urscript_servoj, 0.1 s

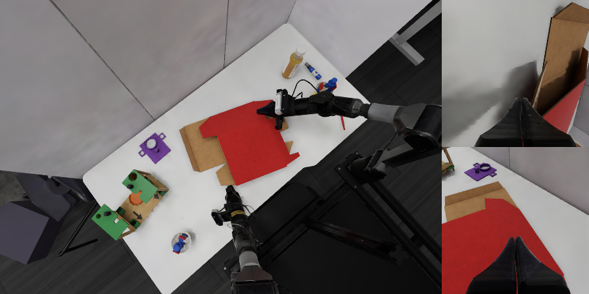R joints 16 100 -55 -84 -25 63, 414 -101 172, 59 62 -53, 73 -69 0, 0. L joints -36 95 -14 -13 -33 -95, 259 160 49, 64 -31 -70, 70 -15 70, 0. Camera 280 197 948, 15 -13 -98, -62 -78 1
servoj([0.2792, 1.7374, -0.9608, -1.4603, -0.4342, 1.0964]) # right
rq_move(255) # right
servoj([-0.6365, 1.6526, -0.2400, -0.2188, -0.5761, -1.6513]) # left
rq_move(255) # left

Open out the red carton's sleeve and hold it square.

servoj([-0.6280, 1.6258, -0.2700, -0.2246, -0.5239, -1.6348]) # left
